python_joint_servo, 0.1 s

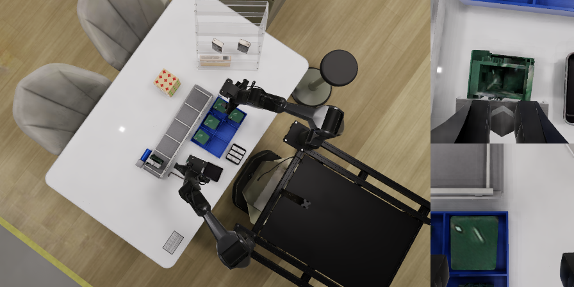R joints 11 97 -80 -8 45 17, 419 -218 163, 47 1 -88, 5 -100 2, 69. L joints -20 108 -84 -12 57 68, 382 128 117, 23 -27 -94, -97 -13 -20, 13. Camera 326 31 1187, 3 -4 -100, -83 -56 0
right.servo_j([0.195, 1.697, -1.391, -0.139, 0.784, 0.291])
right.gripper.move(0.069)
left.servo_j([-0.344, 1.893, -1.466, -0.213, 0.987, 1.186])
left.gripper.move(0.013)

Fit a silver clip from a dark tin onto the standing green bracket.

left.servo_j([-0.344, 1.900, -1.474, -0.246, 0.967, 1.185])
left.gripper.move(0.000)
